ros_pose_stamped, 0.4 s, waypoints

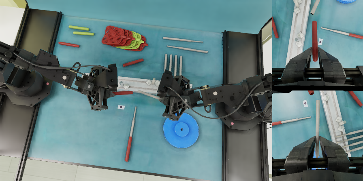R -39 -114 158, 12 52 -85, 98 -22 0, 8. L -38 72 163, 9 -53 -84, -98 -18 1, 10. Camera -239 -27 897, 29 2 -96, 11 -99 1
right_pose: {position: {x: -0.0389, y: -0.1141, z: 0.1585}, orientation: {x: -0.750, y: -0.601, z: -0.216, w: 0.173}}
right_gripper: {position: 0.0082}
left_pose: {position: {x: -0.0378, y: 0.0717, z: 0.1628}, orientation: {x: 0.736, y: -0.616, z: 0.214, w: 0.183}}
left_gripper: {position: 0.0098}

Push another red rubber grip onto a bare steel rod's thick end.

right_pose: {position: {x: -0.0549, y: -0.1129, z: 0.1659}, orientation: {x: -0.779, y: -0.558, z: -0.235, w: 0.163}}
right_gripper: {position: 0.0000}
left_pose: {position: {x: -0.0473, y: 0.0598, z: 0.1678}, orientation: {x: 0.769, y: -0.572, z: 0.231, w: 0.169}}
left_gripper: {position: 0.0000}
